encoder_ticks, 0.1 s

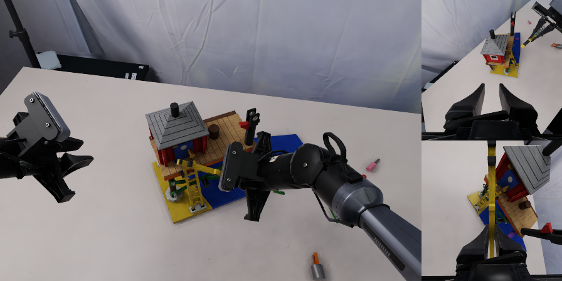R joints 27 94 -61 35 36 -93, 328 -54 170, 33 51 -80, 93 -3 37, 9. L joints 4 60 -51 -31 52 64, 270 224 274, 62 -35 -70, -67 -70 -25, 29. Camera -16 -55 734, 60 10 -79, 16 -99 0
2352,3119,1350,2451,2453,991,9,2096,2726,1473,1692,2641,2781,29

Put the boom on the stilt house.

2343,3103,1340,2480,2438,984,0,2042,2787,1413,1659,2671,2878,28
